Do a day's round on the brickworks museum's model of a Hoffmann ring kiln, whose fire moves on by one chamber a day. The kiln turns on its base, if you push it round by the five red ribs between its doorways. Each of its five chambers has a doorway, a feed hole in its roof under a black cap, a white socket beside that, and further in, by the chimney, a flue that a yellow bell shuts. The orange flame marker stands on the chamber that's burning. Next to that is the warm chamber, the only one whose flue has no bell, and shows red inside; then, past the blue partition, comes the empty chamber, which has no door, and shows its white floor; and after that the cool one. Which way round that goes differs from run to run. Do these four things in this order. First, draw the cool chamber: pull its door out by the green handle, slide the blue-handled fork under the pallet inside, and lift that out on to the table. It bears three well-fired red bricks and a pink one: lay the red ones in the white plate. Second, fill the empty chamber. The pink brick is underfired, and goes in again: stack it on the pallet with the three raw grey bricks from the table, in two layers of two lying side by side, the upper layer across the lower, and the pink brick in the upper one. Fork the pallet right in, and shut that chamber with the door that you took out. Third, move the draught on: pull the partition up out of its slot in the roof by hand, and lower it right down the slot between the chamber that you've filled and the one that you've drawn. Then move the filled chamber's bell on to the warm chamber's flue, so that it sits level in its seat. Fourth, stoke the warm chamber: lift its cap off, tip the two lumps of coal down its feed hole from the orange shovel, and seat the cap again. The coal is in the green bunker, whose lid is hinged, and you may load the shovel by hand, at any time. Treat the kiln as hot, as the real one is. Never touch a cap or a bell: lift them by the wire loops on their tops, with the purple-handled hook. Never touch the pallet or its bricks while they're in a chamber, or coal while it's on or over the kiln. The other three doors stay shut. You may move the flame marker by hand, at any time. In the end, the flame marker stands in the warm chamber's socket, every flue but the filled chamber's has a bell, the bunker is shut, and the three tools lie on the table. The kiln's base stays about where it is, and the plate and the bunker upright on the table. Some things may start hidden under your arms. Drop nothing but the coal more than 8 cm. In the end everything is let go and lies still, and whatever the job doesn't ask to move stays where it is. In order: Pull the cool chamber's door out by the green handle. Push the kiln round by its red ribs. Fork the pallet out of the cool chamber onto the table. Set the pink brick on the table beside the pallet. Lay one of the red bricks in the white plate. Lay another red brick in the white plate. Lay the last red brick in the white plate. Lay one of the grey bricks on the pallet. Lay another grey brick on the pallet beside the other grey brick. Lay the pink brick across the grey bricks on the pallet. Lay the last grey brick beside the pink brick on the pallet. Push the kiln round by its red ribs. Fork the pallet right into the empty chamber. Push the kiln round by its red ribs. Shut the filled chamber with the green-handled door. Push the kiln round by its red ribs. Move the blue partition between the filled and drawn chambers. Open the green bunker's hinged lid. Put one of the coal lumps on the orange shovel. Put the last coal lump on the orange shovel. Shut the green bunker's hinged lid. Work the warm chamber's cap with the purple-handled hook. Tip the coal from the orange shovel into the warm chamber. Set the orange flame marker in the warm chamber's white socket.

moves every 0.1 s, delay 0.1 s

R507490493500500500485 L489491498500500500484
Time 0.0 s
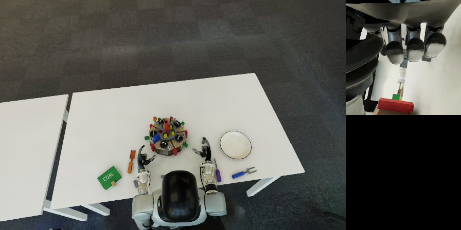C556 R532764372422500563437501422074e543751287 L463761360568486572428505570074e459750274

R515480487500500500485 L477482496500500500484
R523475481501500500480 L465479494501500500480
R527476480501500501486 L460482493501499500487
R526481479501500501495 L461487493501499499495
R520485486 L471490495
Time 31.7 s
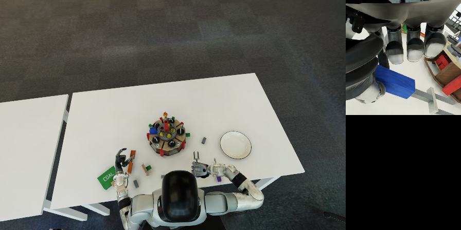C556 R523765333498594534600500505017e577722294 L436751355568485572428505569049e448747272

R471508496498486500490
R472507497498486500490
R480505497498490500490
R482503498499490500490
R485502499499491501490
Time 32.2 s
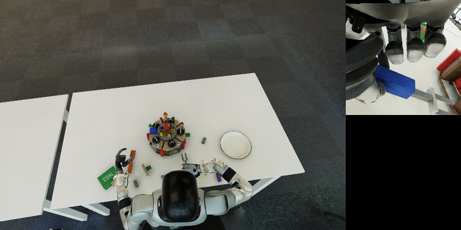C556 R513769333494595532598499522017e571728303 L436751355568485572428505569049e448747272

R486502499500492501490
R487501499500493502490
R488500499500493502490
R488499500500493502490
R488498499500493502490
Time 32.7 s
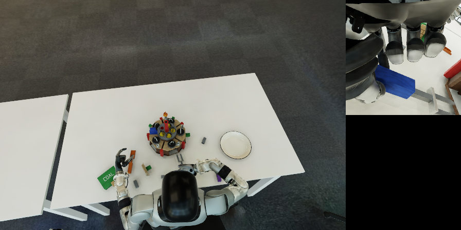C556 R510771333492595531596498529017e568730306 L436751355568485572428505569049e448747272

R488498499500494502490
R491497499500495502490
R494496499500497502490
R495495499500497502490
R494495499500497502490
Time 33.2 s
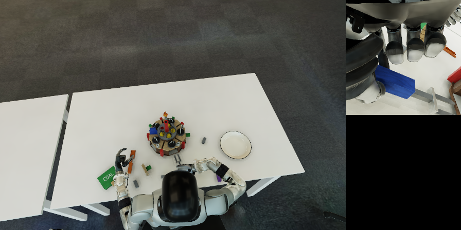C556 R508772333491595531595498532017e566730308 L436751355568485572428505569049e448747272

R494495499500497502490
R494495499500498502490
R496496499
R497496498
R498497499
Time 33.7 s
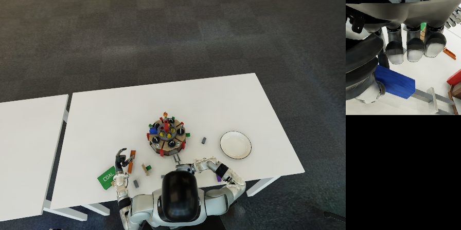C556 R507771333489595531594500533017e566730309 L436751355568485572428505569049e448747272

R499498499
hold
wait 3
R498502505
R496503510
R497505513
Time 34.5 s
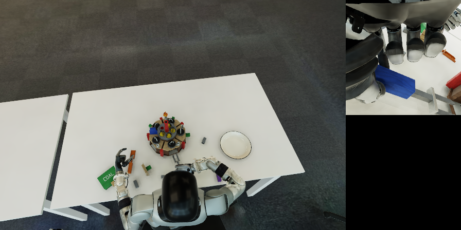C556 R505770334488594531594501534017e565730309 L436751355568485572428505569049e448747272

R499507512
R499507510
R499506509
R500504507
R500502504
